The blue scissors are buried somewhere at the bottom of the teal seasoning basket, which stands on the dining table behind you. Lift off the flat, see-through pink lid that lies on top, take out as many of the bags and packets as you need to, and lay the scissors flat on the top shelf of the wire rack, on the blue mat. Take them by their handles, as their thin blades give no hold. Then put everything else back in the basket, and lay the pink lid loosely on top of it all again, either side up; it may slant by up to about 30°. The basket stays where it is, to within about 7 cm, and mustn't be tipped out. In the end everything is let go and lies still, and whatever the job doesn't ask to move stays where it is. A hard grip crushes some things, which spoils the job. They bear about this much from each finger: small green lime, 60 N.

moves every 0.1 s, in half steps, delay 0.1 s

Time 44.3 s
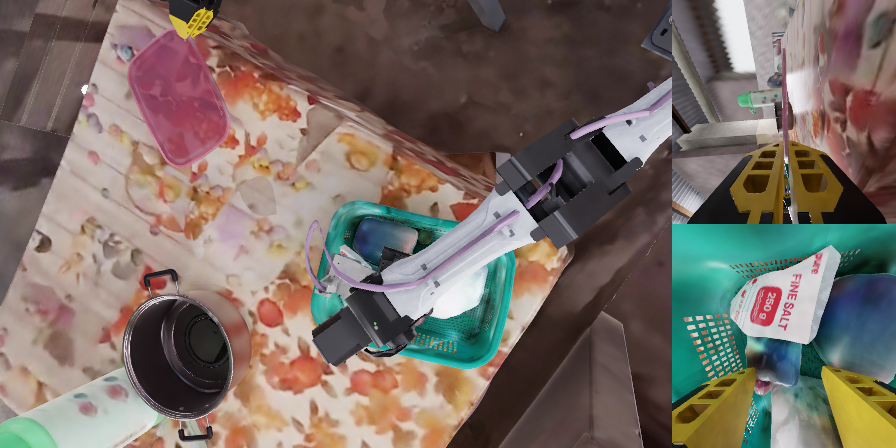C612 R445719200474596493525513596066 L354710297456506410504600505002

R506464575525508516500
R495466561519506515500
R486462545513506515500
R485462537509504513500
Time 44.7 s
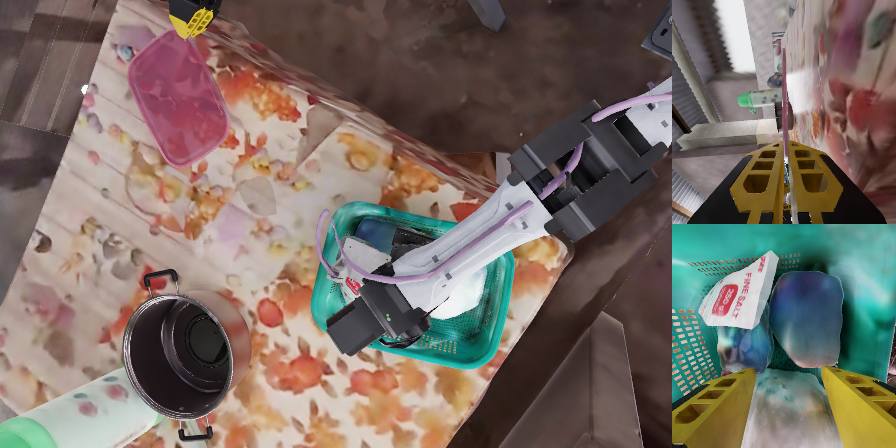C612 R449719208473596503527504596066 L354710297456506410504600505002

R486462532509504513500
R486462529506504513500
R484462527506504513500
R486460526506504513500
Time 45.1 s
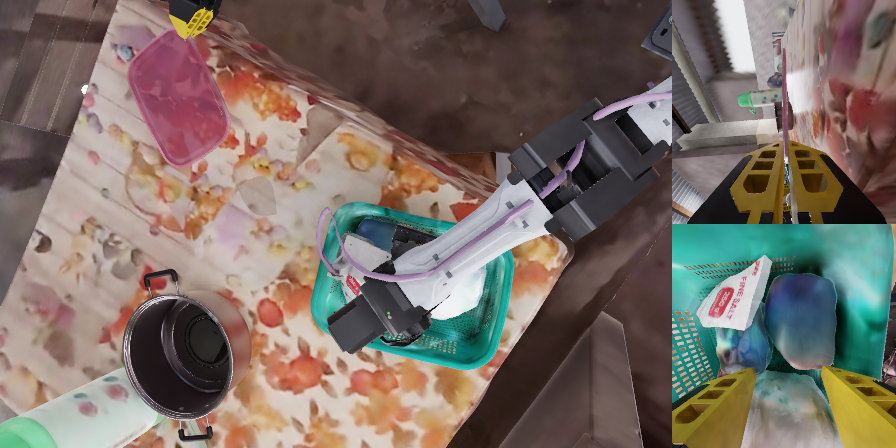C612 R449718209472596504527503596066 L354710297456506410504600505002

R486464523505502512500
R491472514504502507500
R498486504
R503498497
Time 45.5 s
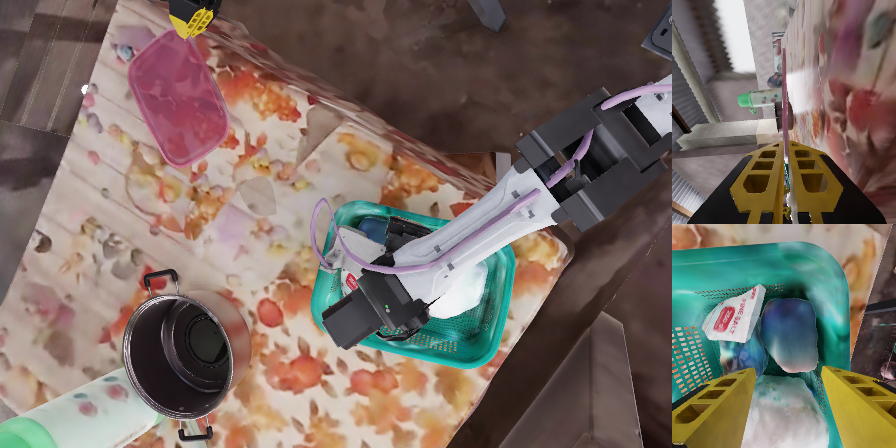C612 R446714213468594507529503596066 L354710297456506410504600505002

R503502495
R505502493
R502502493
R500500494
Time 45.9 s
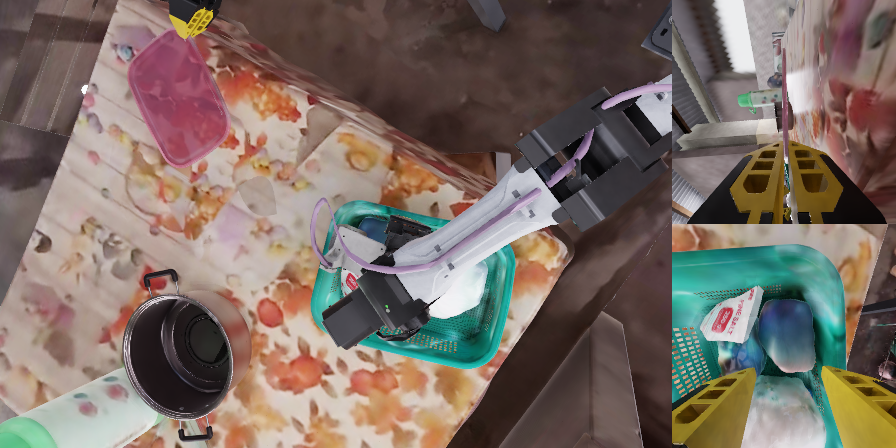C612 R447714213468594508529502596066 L354710297456506410504600505002

R499500496
R500502494
R500504494
R500506497
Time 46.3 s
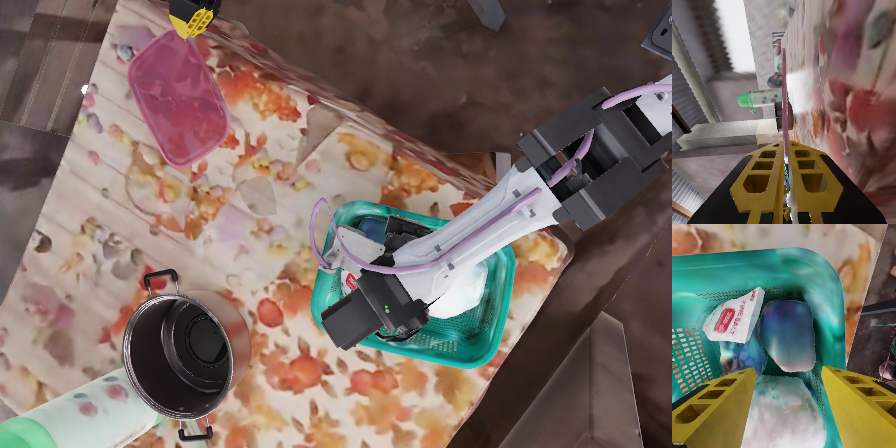C612 R446713213467594508529502596066 L354710297456506410504600505002

R500506497
R501508499
R501508499
R501508499
R501508499
R501508499
R501506499
R499506490496498498505
R495504483496496498505
